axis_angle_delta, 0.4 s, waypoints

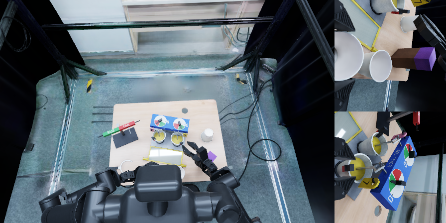R 335 -164 166, 69 47 -54, 53 -84 -6, 32. L 188 5 104, 18 -80 -57, -98 -22 0, 88. Camera 9 -38 1379, 42 -1 -91, -5 -100 -1

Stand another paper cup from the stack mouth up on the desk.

right position: 0.0 0.2 -0.8; rotation: -0.96 -0.23 -0.14 3.7; gripper: 3.1
left position: 0.0 -0.1 -1.2; rotation: -0.01 0.99 -0.11 0.1; gripper: 7.8
